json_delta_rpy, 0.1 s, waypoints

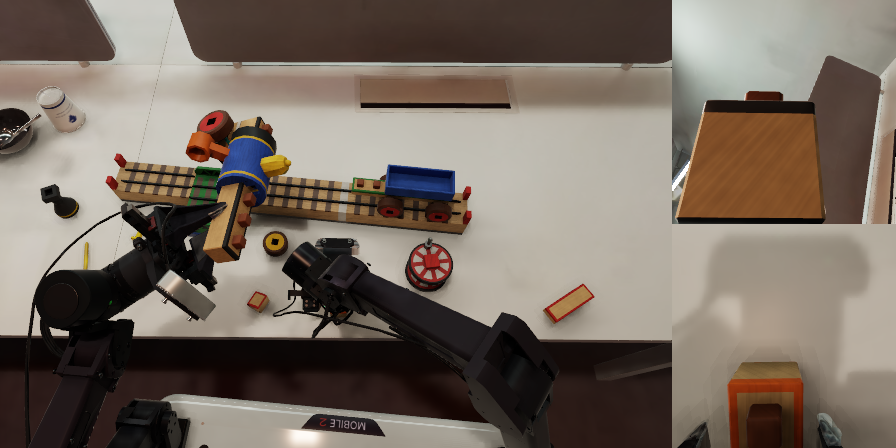R 269 26 34, 26 2 -97, 7 -100 0, 48. L 257 167 372, 56 -80 22, -17 -37 -91, 31. Camera 15 5 878, 43 4 -90, 8 -100 0

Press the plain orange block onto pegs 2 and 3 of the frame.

{"right": {"position": {"x": 3.4, "y": -1.0, "z": -10.2}, "rotation": {"roll": 0.3, "pitch": -0.2, "yaw": 0.9}, "grip": 0.55}, "left": {"position": {"x": 0.4, "y": 0.1, "z": -0.7}, "rotation": {"roll": 0.0, "pitch": -0.3, "yaw": -0.1}, "grip": 0.00}}
